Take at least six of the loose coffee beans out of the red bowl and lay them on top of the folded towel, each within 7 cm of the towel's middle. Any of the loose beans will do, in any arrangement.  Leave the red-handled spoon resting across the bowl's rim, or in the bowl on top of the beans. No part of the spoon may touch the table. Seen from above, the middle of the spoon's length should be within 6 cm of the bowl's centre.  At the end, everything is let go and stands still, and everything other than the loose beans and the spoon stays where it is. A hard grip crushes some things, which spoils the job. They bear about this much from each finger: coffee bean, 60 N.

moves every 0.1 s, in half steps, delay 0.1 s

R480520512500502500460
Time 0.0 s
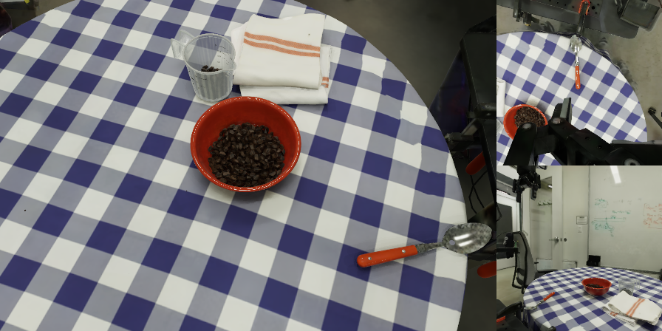C564 R570534271509600503516501401084e679473304

R462538526499504502460
R425574548499506502460
R397600569499508502461
R380620584501508503470
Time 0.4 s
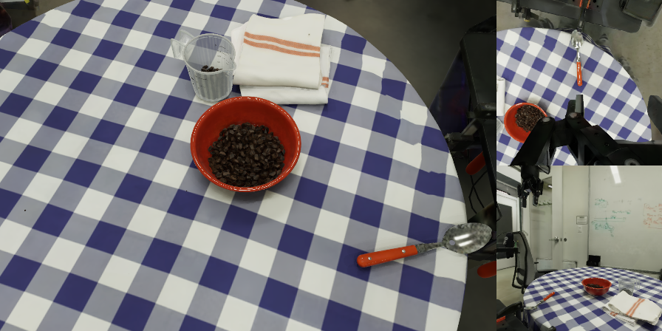C564 R565539273508600502514501401058e676471303

R372628589501508503480
R370630588501508503488
R371628586501508503500
R369626586501508503500
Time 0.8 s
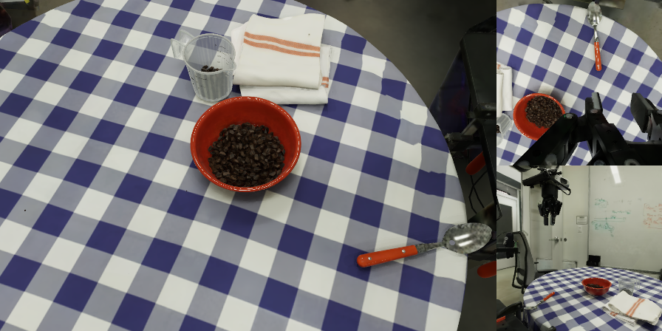C564 R545560287505600501508500400032e658466301

R369624586501508503500
R365622584499508502500
R361620584499508502500
R359624584501508503500
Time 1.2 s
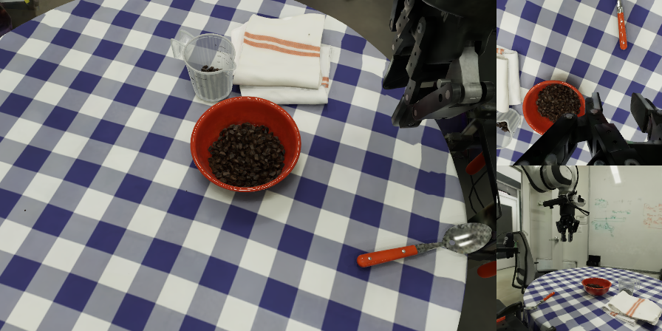C564 R528579299503600500502500400032e636465303

R359628584502508501500
R366632578502508501500
R372632572501506503500
R392622560501506503500
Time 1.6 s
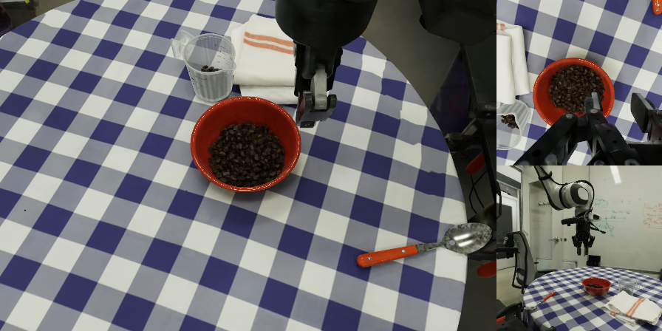C564 R513595308502600499497500400032e615468306

R411610551501506503500
R431586537
R446564528503504503500
R462536519
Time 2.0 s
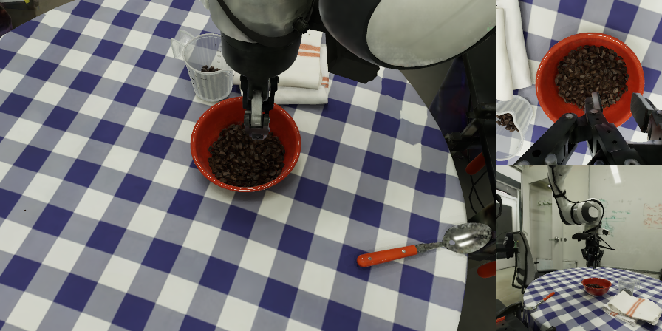C564 R502613315502600499493499400032e598477309

R474514516
R482502512
R487496512
R489496511
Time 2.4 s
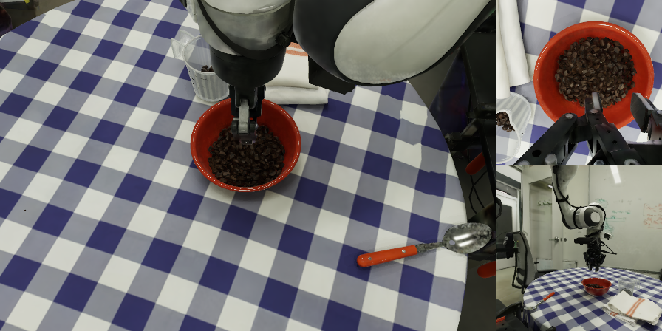C564 R500615315501600499493499400032e594479310

R491496512
R492498510
R495500507
R497502503
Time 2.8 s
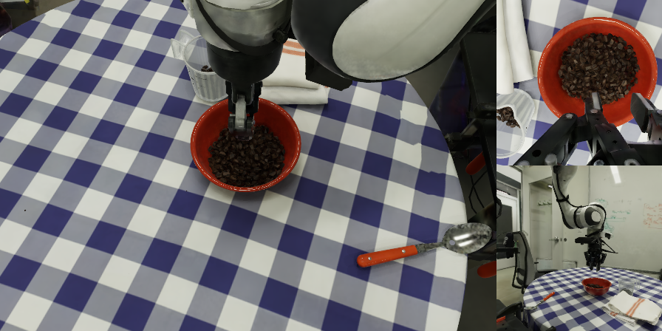C564 R499614317500600500493500400032e594479310

hold
hold
hold
hold
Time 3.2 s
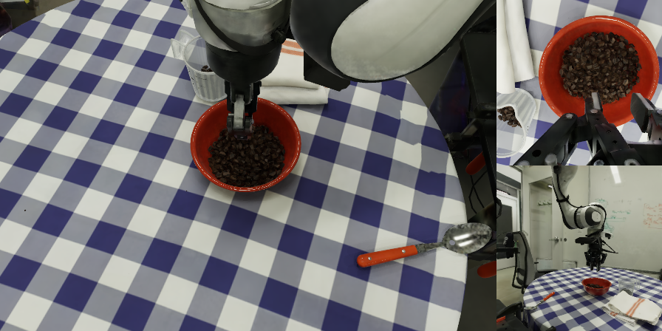C564 R499615317500600500493500400032e594479310

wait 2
R501516513500516500506
R502536529500532500506
R502554544500550500500
R502566550498562499500
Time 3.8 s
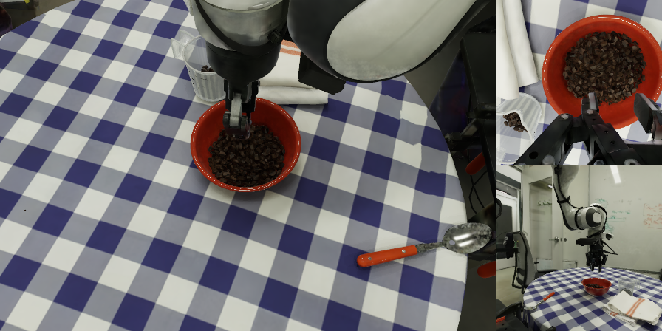C564 R499618320500600501480501402038e592481311

R498560542498564499500
R496548531497562501500
R494528510496542500500
R494512498496524500500
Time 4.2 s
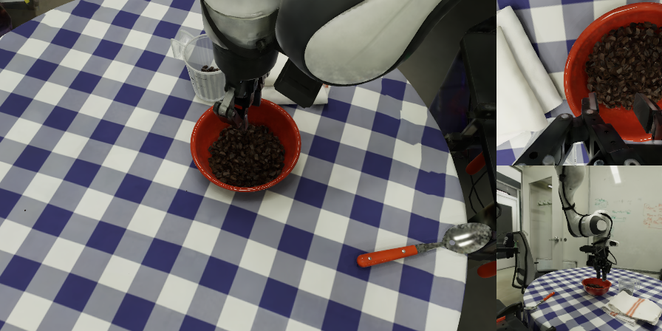C564 R499626328501600501455502411038e588484312

R494500489496512500500
R496496488497506501500
R499496487
R501498487
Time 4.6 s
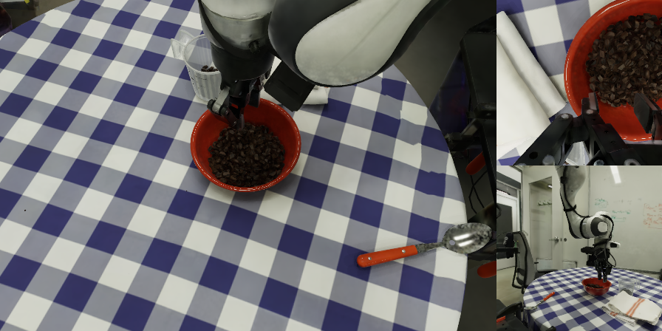C564 R498627328500600501449501414038e587485312

R500498489
R502498494
hold
hold
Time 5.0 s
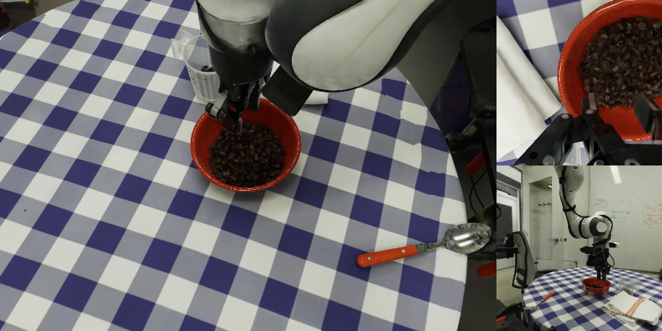C564 R498626326500600500448500415038e587485311

hold
hold
hold
hold
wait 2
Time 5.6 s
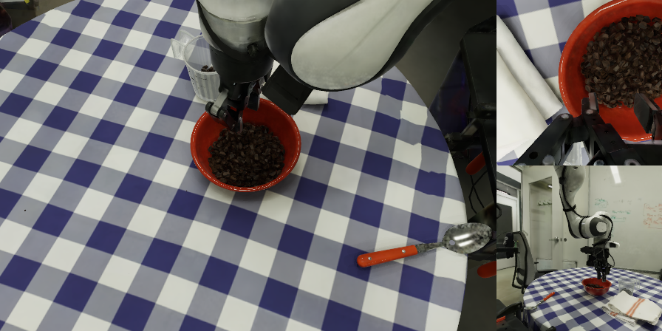C564 R498626327500600500448500415038e587485311

hold
hold
R503520499
R503540499
R503558499
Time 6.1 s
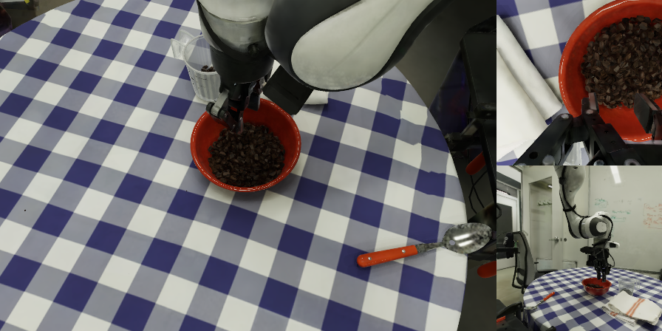C564 R499627327500600500448500414038e586486311

R498570499
R494568498
R492562499
R487548499
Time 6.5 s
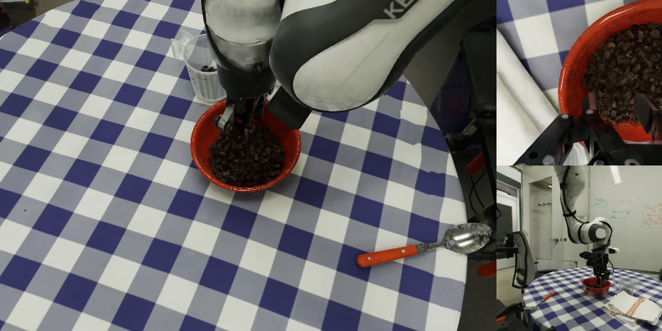C564 R500635327501600500448501414038e583489312

R486538499
R483526500
R481518499
R481512499
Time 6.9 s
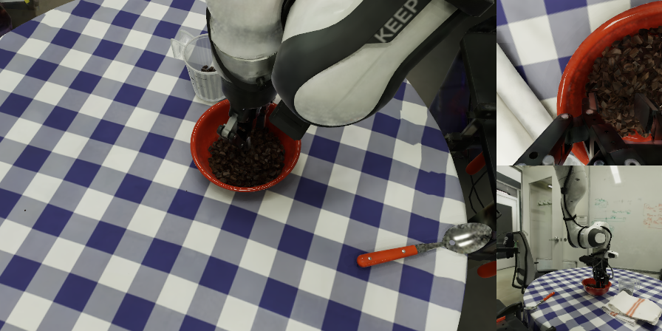C564 R501639327501600500448501414038e581491312

R481510499
R484510498
R484510498
R486510499
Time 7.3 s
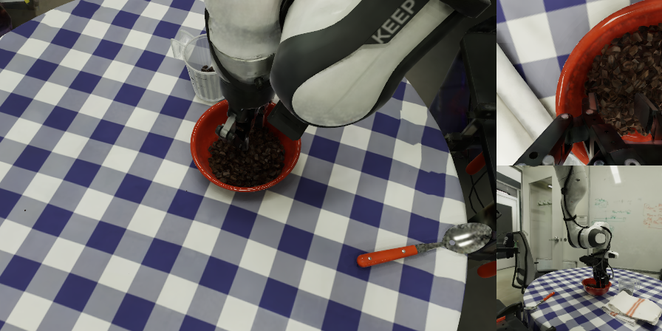C564 R500639327501600500448501414038e581491312

R490510498
R494506498
hold
hold
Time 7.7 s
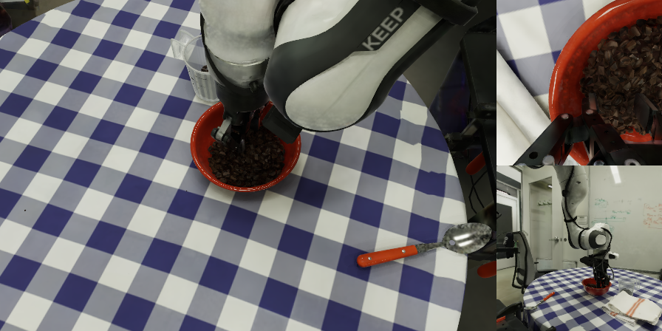C564 R499640326500600500449500414038e579493312

hold
hold
R502500501500502500462
R502498501500502500462
R504500501500500500466
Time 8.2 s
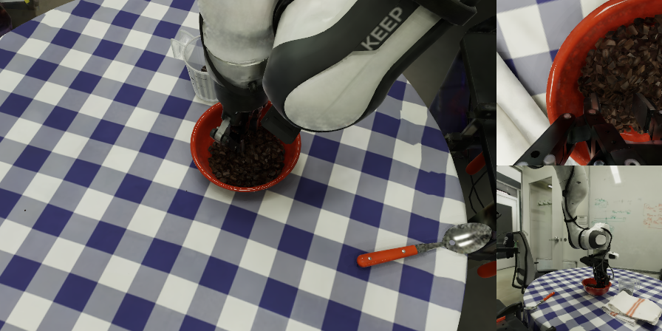C564 R498640326500600500449500414030e579493312

R507500505501502498475
R507502503501500498484
R507502499501500498493
R507478499501500498493
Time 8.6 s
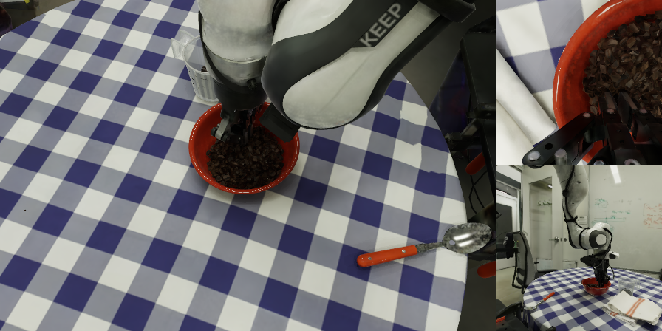C564 R498640327500600500448500415007e580493312

R507454499501500498493
R508402501
R510352502
R529334540
